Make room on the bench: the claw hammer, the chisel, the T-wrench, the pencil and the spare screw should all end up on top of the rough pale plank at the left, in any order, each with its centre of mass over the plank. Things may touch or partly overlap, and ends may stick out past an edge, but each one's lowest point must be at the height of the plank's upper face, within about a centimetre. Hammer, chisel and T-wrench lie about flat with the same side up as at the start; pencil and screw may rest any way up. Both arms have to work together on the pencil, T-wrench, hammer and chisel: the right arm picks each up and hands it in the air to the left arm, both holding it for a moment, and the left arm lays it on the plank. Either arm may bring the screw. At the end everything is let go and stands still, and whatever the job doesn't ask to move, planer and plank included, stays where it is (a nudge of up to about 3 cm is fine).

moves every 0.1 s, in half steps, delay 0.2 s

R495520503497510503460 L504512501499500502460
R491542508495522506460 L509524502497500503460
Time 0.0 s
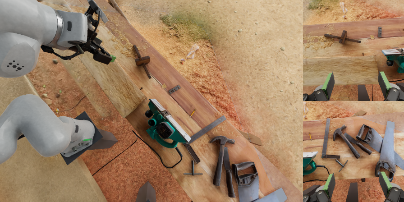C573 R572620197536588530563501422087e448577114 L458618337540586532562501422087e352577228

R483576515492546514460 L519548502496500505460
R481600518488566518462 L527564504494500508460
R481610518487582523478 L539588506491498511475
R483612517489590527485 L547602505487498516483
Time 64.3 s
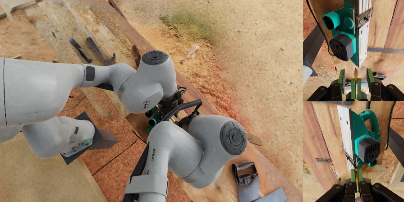C573 R525659272484597520423500436006e491550159 L521661277523593471577501563045e403550263

L494500498
L494500501
L493498502
L496496502
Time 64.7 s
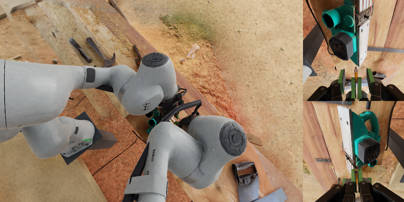C573 R525660272484597520423500436006e491550159 L521661277523593471577501564045e403550262

L496496502
L497496500
hold
hold
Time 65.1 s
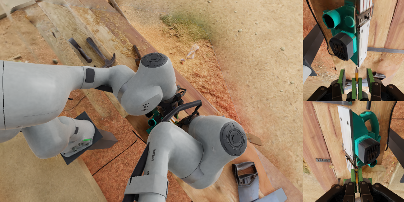C573 R525660272484597520423500436006e491550159 L521661277524593471577500564045e403550262

hold
hold
hold
L500500500500500500460
L500500500500500500460
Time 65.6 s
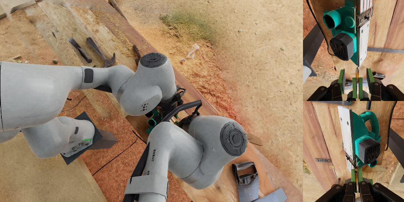C573 R525660272484597520423500436006e491550159 L521661277524593472576500564045e402550262

L500500500500500500460
L500500500500500500473
L500500500500500500489
L498500499499502502493
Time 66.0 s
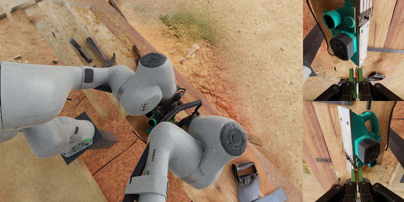C573 R525660272483597520423500436006e491550159 L521661277524593472576500565006e402550262

L498500499499502502493
L498500499499502502493
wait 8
R503500503
R504500501
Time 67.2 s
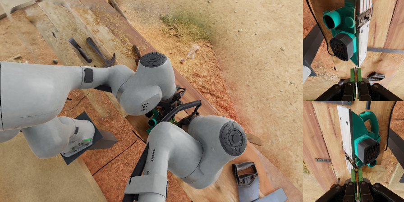C573 R525660272483597520424500436006e491550159 L521661277524593472576500565006e402550262

R504500501
R504500501
R504500501
R504498501500500500522
R504498501500500500522
R506486499500500500522
R504474498500500500510 L506500505
R505456491 L508502509504498495493
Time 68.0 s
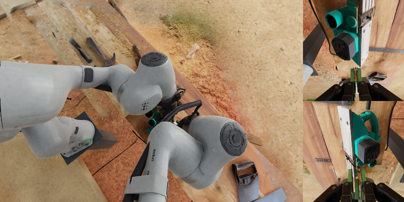C573 R526659272484597520423501436028e491550159 L520661276522593470577502563006e402550262

R507440485 L505504509
R519438467 L504506508
R527444447 L502506507
R542460423 L488510518
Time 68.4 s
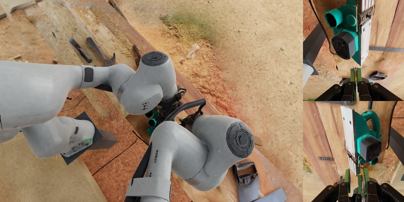C573 R528654272484596522422501437028e490550157 L520660276523593470577501563006e402550262

R550472409494496501500 L472512529
R552484403494496501500 L441518548
R551490402494496501500 L416518566
R543496409496496499500 L384522583
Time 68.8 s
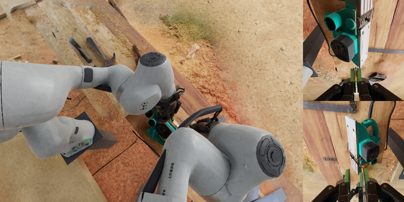C573 R538648262483596522422501437028e487550152 L517664280523593471578501563006e401550262

R535498415494496498500 L363524590
R526500423494496498500 L350526587
R520500431494496498500 L345526583
R508502445493496497500 L346528579
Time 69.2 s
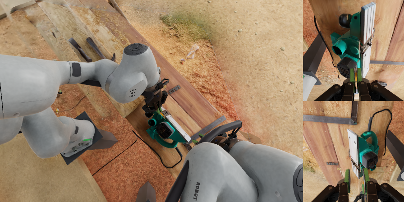C573 R545647254483596523422501437028e485550149 L501669294522593472578500563006e397550261

R500502459491494498500 L349532579
R492504468491494498500 L349536579
R491504472491494498500 L351540580
R491504472491494498500 L352542578
